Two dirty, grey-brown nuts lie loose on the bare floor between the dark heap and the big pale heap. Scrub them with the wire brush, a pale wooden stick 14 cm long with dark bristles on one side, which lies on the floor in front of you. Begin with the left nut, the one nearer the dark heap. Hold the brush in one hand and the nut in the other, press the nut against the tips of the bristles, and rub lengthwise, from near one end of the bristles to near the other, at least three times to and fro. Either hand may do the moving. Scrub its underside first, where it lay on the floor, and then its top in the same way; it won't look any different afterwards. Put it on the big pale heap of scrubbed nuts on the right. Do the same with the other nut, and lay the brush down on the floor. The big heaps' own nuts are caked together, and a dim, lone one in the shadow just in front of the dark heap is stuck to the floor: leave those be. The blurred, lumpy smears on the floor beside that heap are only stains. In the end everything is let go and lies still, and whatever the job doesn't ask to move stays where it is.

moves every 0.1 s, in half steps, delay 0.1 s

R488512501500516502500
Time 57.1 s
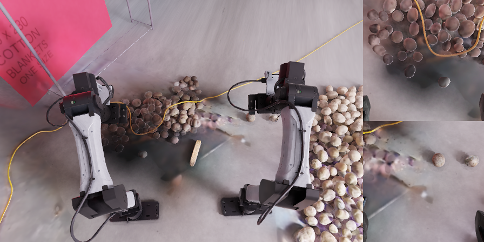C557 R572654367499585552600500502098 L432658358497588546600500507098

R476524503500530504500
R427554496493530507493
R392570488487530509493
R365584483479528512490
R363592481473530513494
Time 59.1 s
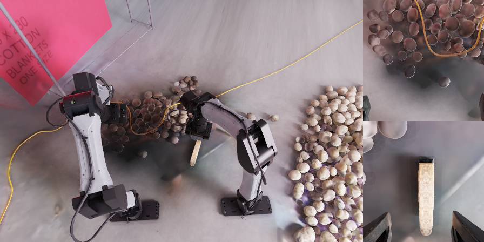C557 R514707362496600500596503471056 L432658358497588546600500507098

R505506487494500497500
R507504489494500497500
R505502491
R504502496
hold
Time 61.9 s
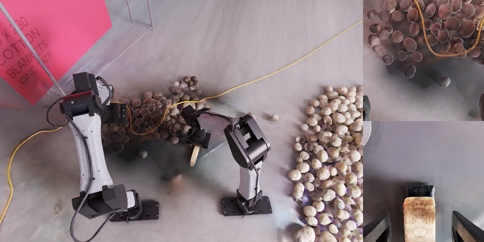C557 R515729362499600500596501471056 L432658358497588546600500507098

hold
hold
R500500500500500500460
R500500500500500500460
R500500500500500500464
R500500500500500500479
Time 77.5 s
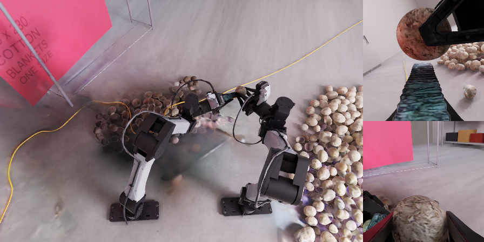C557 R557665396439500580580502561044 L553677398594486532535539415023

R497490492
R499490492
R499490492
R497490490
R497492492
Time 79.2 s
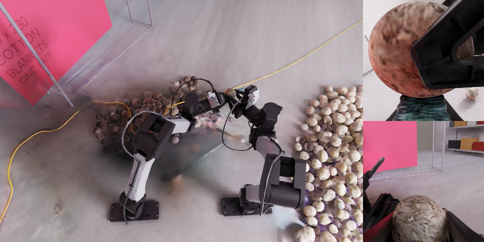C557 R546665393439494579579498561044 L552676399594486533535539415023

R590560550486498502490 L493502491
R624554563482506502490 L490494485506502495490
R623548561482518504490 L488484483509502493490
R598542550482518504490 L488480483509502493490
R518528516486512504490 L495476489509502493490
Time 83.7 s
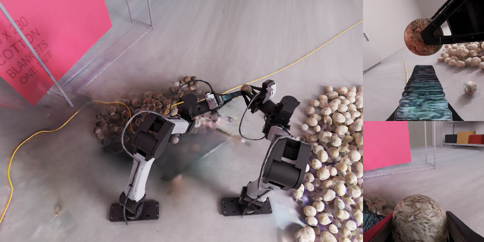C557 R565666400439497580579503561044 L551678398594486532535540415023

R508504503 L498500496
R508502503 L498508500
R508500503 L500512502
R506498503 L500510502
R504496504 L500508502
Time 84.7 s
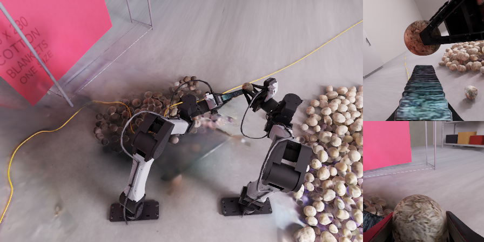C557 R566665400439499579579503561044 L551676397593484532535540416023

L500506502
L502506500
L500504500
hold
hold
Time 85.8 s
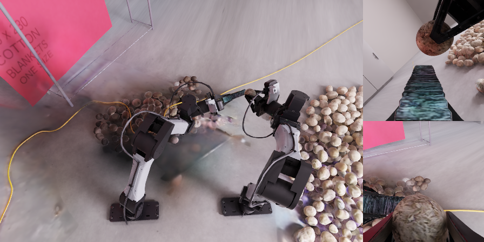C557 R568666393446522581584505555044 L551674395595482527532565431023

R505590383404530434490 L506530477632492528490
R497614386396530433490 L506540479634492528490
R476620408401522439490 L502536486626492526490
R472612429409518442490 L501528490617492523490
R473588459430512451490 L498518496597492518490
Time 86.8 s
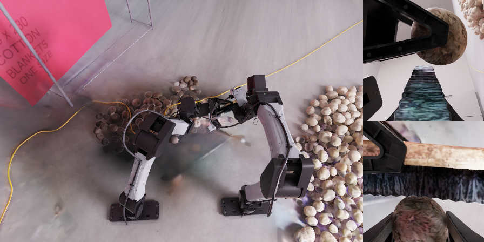C557 R559685378492591541588487545044 L552677387598483509513593534023

R501502488496504496490 L498510514
R499504488 L498510514
R497504488 L500508514
R497504488 L499510510
R497504490 L501512506
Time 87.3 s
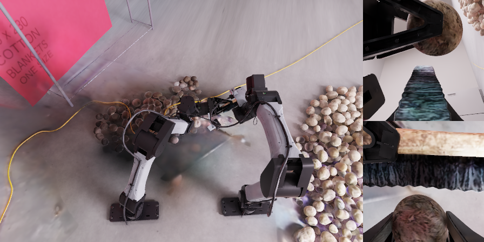C557 R560685378495591540589486544044 L552677388598483509512592538023

R497502492 L500512504
R499502494 L502508502
R500500496
hold
hold
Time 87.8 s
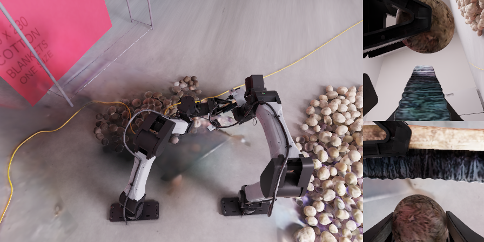C557 R559685377495592539589487544044 L552678389598484510511592537023

hold
R474498501498504502490 L502498502
R446496504496508502490 L506496503
R419490515496496502490 L508494503
R413484530496486502490 L508494501502502498490
R479478549498490500490 L502500498
R543476560 L497504492
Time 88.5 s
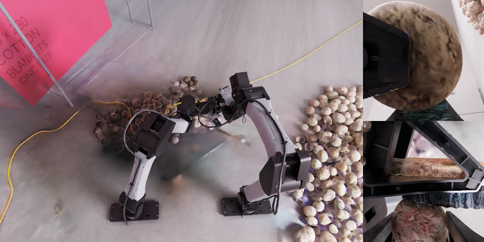C557 R547683378493593536587488548044 L552677390598483510512592538023

R584468567502502502490 L494508485
R611462574508506501490 L492512479498506500490
R596464572514510500490 L493516475496508502490
R571472563514510500490 L495518472496508504490
R497492528510506501490 L503512475496510504490
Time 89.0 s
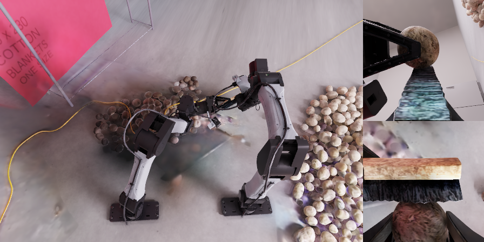C557 R564678388496593536591488541044 L550678392597482514511592538023

R440508503508502501490 L510504479498510502490
R397520481506496503490 L514500480500510502490
R375524465505490506490 L520496482500510502490
R398512471505486506490 L524494477502512502490
R421508479505482506490 L525494475502512502490
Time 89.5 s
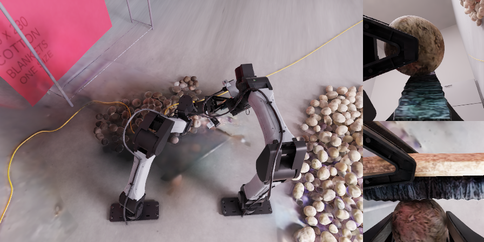C557 R552682383497594535589486544044 L549678393597483516511592537023

R491494509505488508490 L517502472502512502490
R546484531505494508490 L511508471500510502490
R586472553507500507490 L505510469500510502490
R608464569508502503490 L501512470500508502490
R588472565510506501490 L499514470498508502490
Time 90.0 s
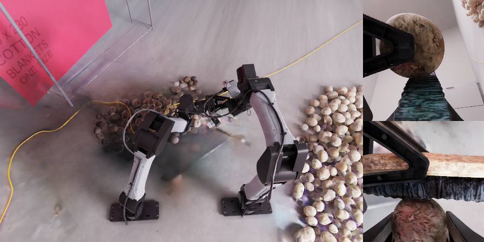C557 R556680384495593535589488544044 L550677393597483514511592538023

R567480557510508501490 L499512472498508502490
R497496525508504501490 L505506473500510502490
R440508501506500503490 L510498479502508502490
R399520479504496504490 L514494482502508500490
R373524464505490506490 L522492479502510500490
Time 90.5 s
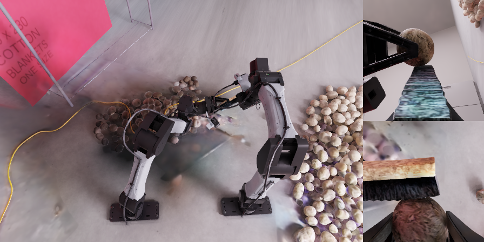C557 R562679388499593537591486539044 L549679393597483516510593536023

R394514469505486506490 L524490477504512500490
R419508479505482506490 L525492475504512500490
R493494511505488506490 L519502472502512502490
R548484533505494508490 L511508469500510502490
R586472553507500507490 L507512469498510502490
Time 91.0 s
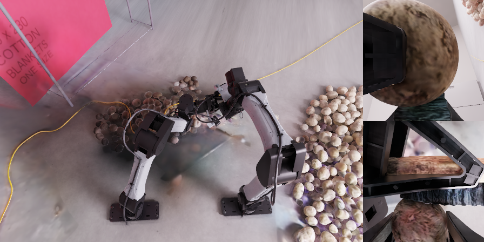C557 R547683381495594534587488548044 L550677393597482514511592538023

R608464567508504503490 L500514468498510502490
R588470567510506501490 L499514470498508502490
R567478559510508501490 L499514470498508504490
R497496527508504501490 L505506473500510504490
R441510498506500503490 L512498477500510502490
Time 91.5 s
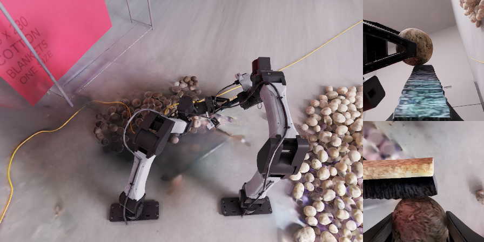C557 R565678389497593537591487539044 L549679392597483515510593536023

R401520479506496503490 L516494478502510502490
R375522463505490506490 L522490477502510502490
R392512470505484506490 L524488477504512500490
R419508481505482506490 L525488473506512499490
R489494511505488508490 L519494470504512500490
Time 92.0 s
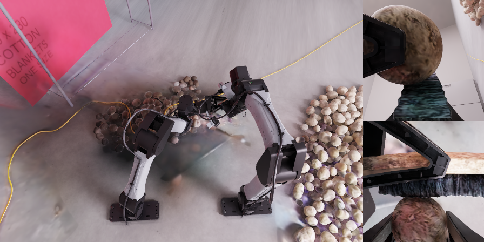C557 R549682382497594535588486546044 L549678394597483516510592537023

R544486533505494508490 L512502466502512502490
R584474553507500507490 L506506467502512502490
R608466569508504503490 L500508466502510502490
R584470569510498503490 L498510468500510502490
R557476560512492501490 L498510468500510502490
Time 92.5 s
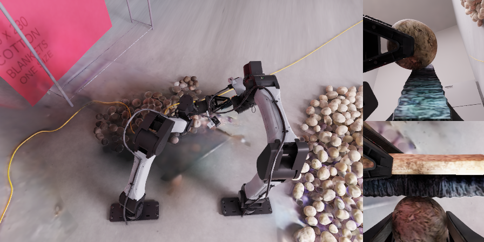C557 R563678388496593536590488542044 L550679393597483516510593536023

R535500504508490501490 L501502470502510502490
R531518454504494502490 L503498470502510502490
R521520453502496504490 L503498472502510502490
R511504473504496504490 L501494476504508500490
R500492504508494503490 L502492478504506500490
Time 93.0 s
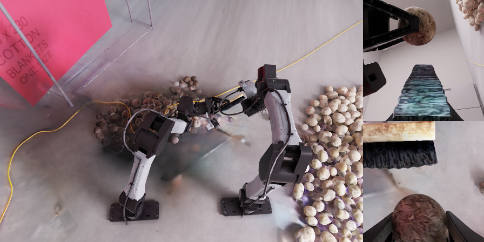C557 R569681383496593536590488543044 L550680391598484513510593536023

R497500508504494504490 L502490482504506500490
R499502508502496502490 L502486486
R499502506 L503482490
R500504504 L501482494
R500504504 L500484496
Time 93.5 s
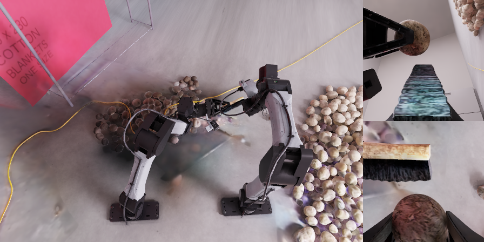C557 R568680383495592538589487544044 L550681389598485510511593535023

R500504502 L498488498
L498496500
hold
L500504502
L500504502
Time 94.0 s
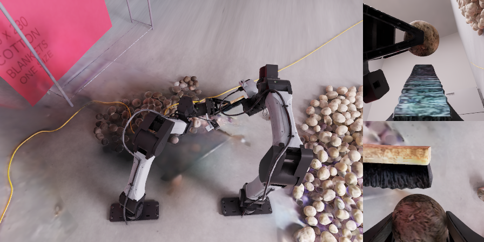C557 R568680383494592538589487544044 L550678388598484510512592537023

L500504502
L500504502
L500504502
L500504502
L500504502
L500504502
R521504486498506502490 L500504502
R541504471498512502490 L500504502
R581498435500542504490
R608482406507566505490
R620460384513588505490
R624452380514602502490
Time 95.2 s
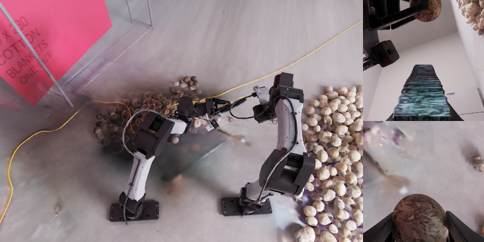C557 R583682373500593537597491523044 L550678388598484510512592537023

R620458380511608505490
R618470380507610507490
R619474378507612507490
R619472376509612507490
R623468374511608505490
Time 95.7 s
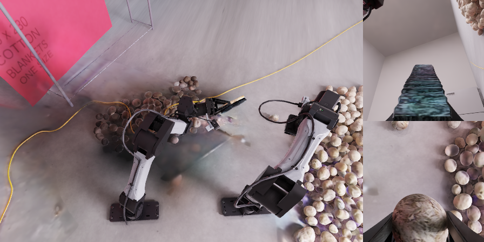C557 R609676350524591535588495453044 L550678388598484510512592537023

R627462373510604501490
R619464390508586499490
R606474404506572499490
R575486429504550500490
R552486446502536498490
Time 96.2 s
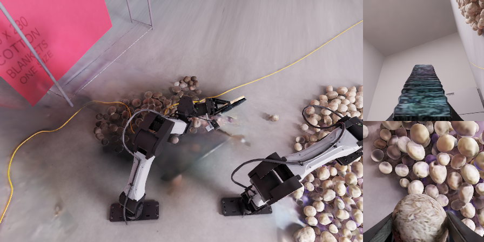C557 R633673326537591520545501411044 L550678388598484510512592537023

R529482473501520494490
R519476486501510492490
R511476493501506492490
R511476495501506492490
R511476495501504492490
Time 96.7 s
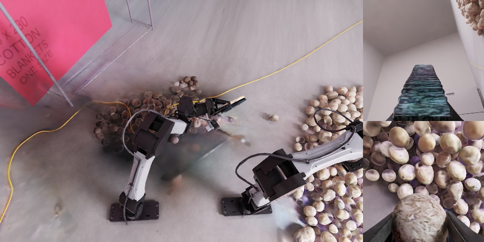C557 R637674322537591516536502407044 L550678388598484510512592537023

R510478497499504492490
R508482495499504494490
R504490496
R502496498
hold
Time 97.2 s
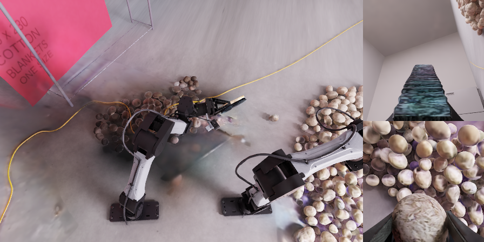C557 R639671321541590516534501406044 L550678389598484510512592537023

hold
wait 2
R502502486500506500490
R507502469500510500490
R514502446500520500490
R517502432500526500490
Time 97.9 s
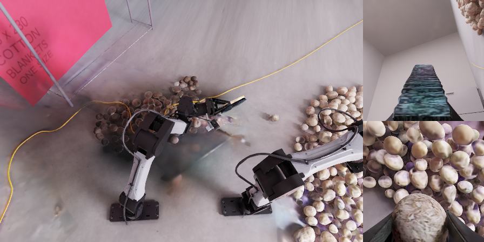C557 R640671317542590513529501404044 L550678389598484510512592537023

R514502440500522500490
R509502455500516500490
R504502479500506500490
R501502492
hold
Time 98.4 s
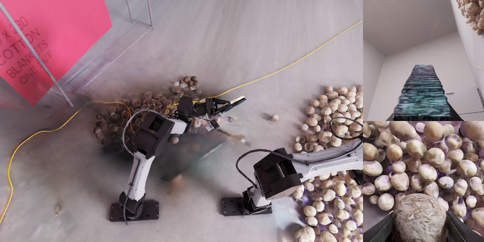C557 R642671308543590508518500402044 L550678389598484510512592537023

hold
R527504503493484495490
R555506506487470489490
R596526510477452488490
R626542512468436487490
R634564513464430488490
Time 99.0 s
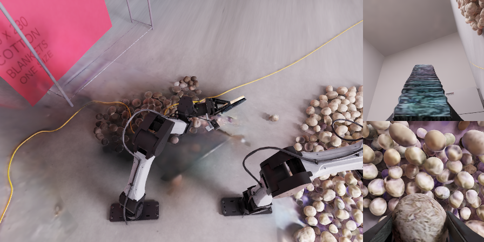C557 R653676309543590508534492406044 L550679389598484510512592537023

R630576512464428488490
R606584510470440487490
R587586508479452488490
R559586506487470489490
R536596502492482497490
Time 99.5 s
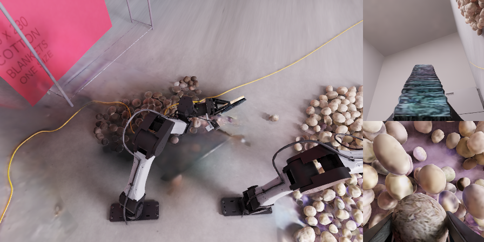C557 R671692311542590507560478423044 L550679389598484510512592537023

R516592500496490500490
R510580501498492502490
R502560500
R498548500498496502490
R498534500
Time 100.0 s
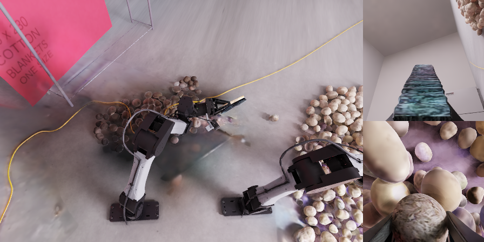C557 R673706311541591507564476427044 L550679389598484510512592537023

R498526500
R496522500498496502517
R494522501498496504517
R492522501498496504516
R490520501
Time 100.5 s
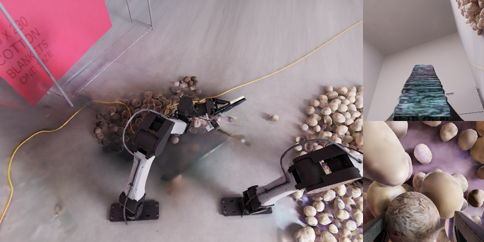C557 R674707311542591507564476427060 L550679389598484510512592537023

R490516499
R494510501
R475486497499504510500 L499496506477500494490
R455464493498508518500 L499494510455502489490
R448408524503508510500 L502494514436502485490
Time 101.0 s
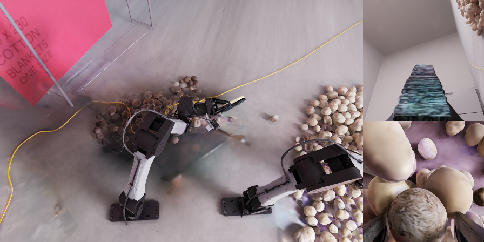C557 R672710310538592506566477428060 L550679389598484511512594533023

R454354555510506495500 L502492516428504484490
R440332597522500477500 L504488516421504480490
R419334626533494470500 L506486515417504479490
R397374640543490471500 L506484517413504477490
R385418643550488476500 L506484517411504478490
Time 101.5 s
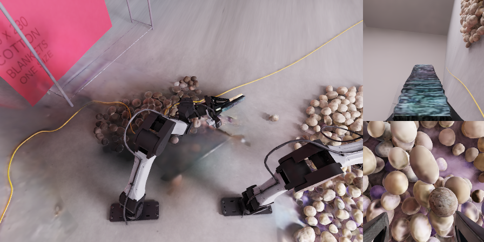C557 R662687325545588514566477428060 L550680392597482518520597488023

R386458649556484478506 L506486519409506478490
R395464658561484471506 L506486519407506478490
R404462666570482464506 L508484517411506478490
R410454671578480459500 L508478515415504479490
R418452670586478458500 L507470513425504480490
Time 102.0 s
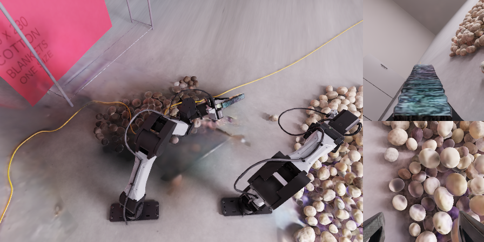C557 R635687354550574545576488436068 L551682396595485527529574439023

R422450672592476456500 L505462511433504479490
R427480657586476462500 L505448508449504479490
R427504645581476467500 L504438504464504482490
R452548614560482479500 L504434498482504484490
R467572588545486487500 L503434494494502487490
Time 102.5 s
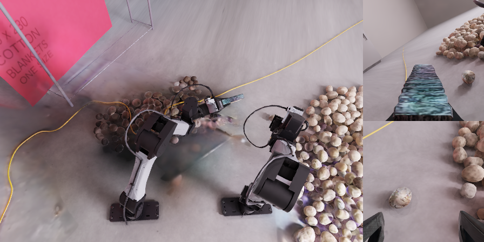C557 R614703382544547577588497452069 L551685399594490532533542416023

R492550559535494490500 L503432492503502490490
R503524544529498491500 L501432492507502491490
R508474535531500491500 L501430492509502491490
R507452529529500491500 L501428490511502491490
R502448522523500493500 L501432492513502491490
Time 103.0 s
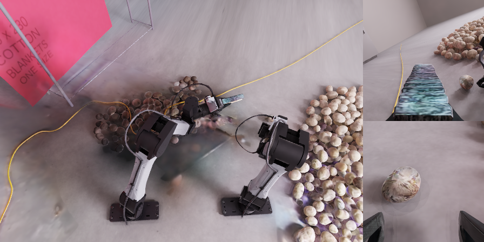C557 R611723388541543581590499456069 L552684399594491533534537413023

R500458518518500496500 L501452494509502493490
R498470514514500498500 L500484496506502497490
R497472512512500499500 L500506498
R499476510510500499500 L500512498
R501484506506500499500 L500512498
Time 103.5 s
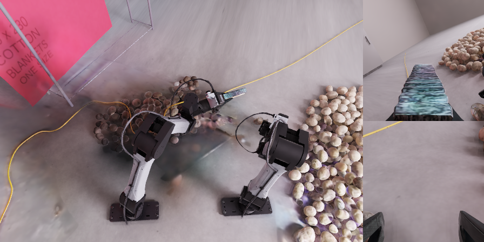C557 R611719390541537583590500456069 L552675398594485532535540415023

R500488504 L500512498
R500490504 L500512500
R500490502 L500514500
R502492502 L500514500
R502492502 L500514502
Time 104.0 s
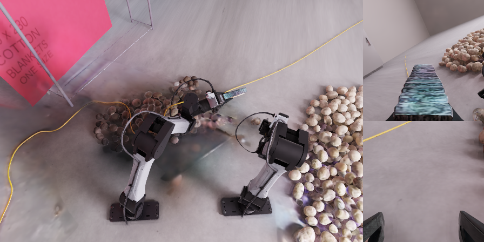C557 R611718391541535584590501456069 L552675398594484532535540416023

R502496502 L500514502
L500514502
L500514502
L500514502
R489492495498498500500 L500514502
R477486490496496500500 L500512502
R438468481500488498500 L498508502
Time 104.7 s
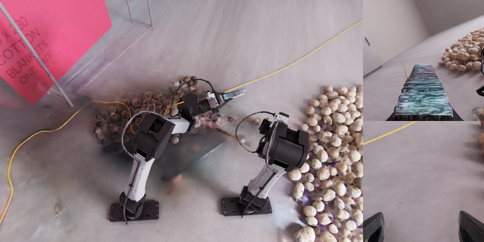C557 R611714391541533585590501456069 L552676398594485532535540415023

R400464471504480498500
R385496462500474500500
R393522463498474500500
R432558469488484503500
R459572472484490504500
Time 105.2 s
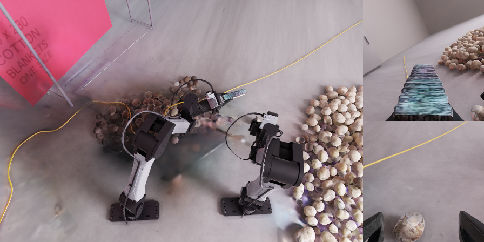C557 R592708387529529591595501470069 L552677398594485532535540415023

R484552484490496503500
R493540487492498501500
R495522490
R495516492
R495520490
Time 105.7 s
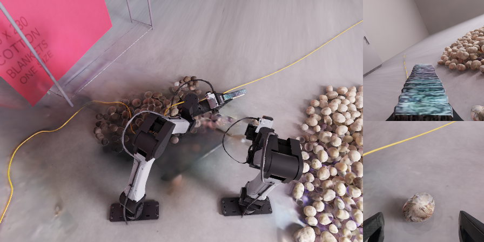C557 R590714386526532591596501472069 L552677398594485532535540415023

R495522489494498501500
R495520490494498501500
R495514494
R498506498
hold
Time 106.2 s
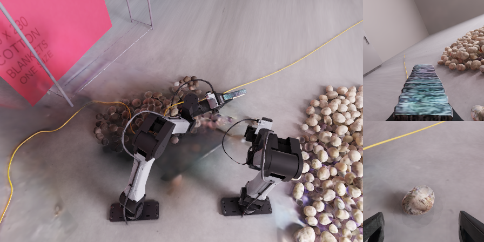C557 R589716384526534590596500472069 L552677398594485532535540415023

hold
hold
R501502512504500500500
R502504522510498499500
R506532540504498500500
R510546557502498500500
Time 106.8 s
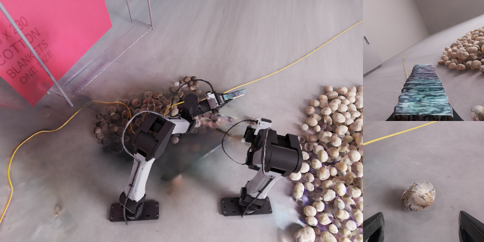C557 R589720385526536590596500472069 L552677398594485532535540415023

R516530571
R516510571508500499500
R512488557510500497500
R511484545510500499500
R507492527
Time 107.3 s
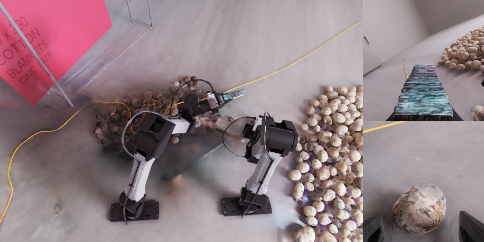C557 R592727396525535590596500473069 L552677398594485532535540415023

R506498515
R503496510
R503492510
R503492510
R503494510
R503494510
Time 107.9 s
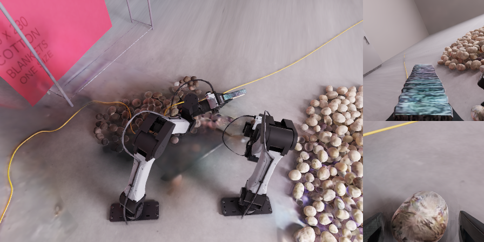C557 R592727397525535590596500473069 L552677398594485532535540415023

R503496506
hold
hold
hold
R500502500500500500460
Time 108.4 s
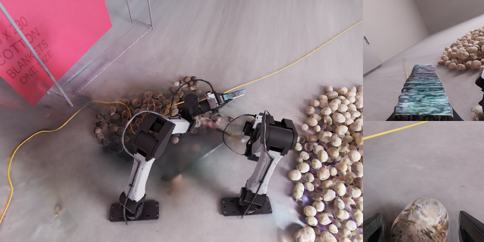C557 R592726398525534591596500473069 L552677398594485532535540415023

R502502500500500500460
R500502500500500500460
R500500500500500500460
R500500500500500500460
R500500500500500500460
